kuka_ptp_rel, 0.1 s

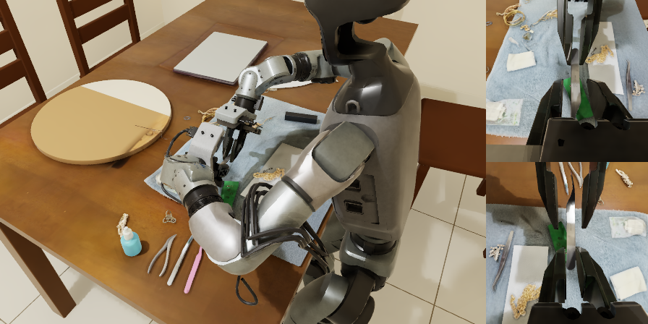R joints -67 -39 47 -12 28 50 51, 255 27 88, -3 67 -75, 100 3 -1, 10. L joints -42 63 -31 -13 -34 27 -60, 252 69 90, 3 -79 -61, -100 -4 2, 27. Camera -87 554 661, 37 -63 -68, -87 -50 0

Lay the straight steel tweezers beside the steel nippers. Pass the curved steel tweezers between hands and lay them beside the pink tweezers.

R: PTP_REL {A1 -0.08, A2 0.08, A3 -0.02, A4 0.32, A5 -0.11, A6 -0.22, A7 0.46}
R: GRIP(0.0)
L: PTP_REL {A1 0.19, A2 -0.02, A3 0.12, A4 0.21, A5 -0.01, A6 -0.40, A7 -0.08}
L: GRIP(0.0)
